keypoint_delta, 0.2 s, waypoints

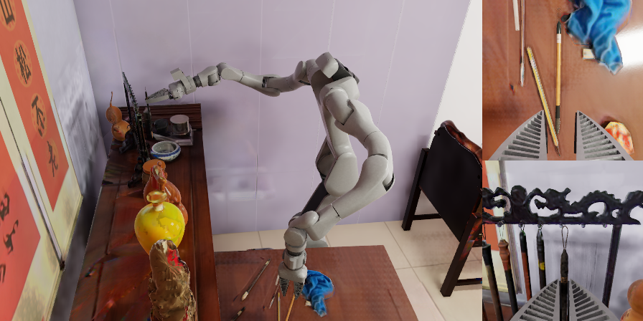R -450 920 1864, -92 26 -30, -31 0 95, 8. L 189 1336 1049, 0 100 1, 94 0 -34, 36. Camera 1486, 0 56 83, 100 0 0

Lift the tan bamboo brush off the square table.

R484501493498499507503499493 L497523498503501497494501500
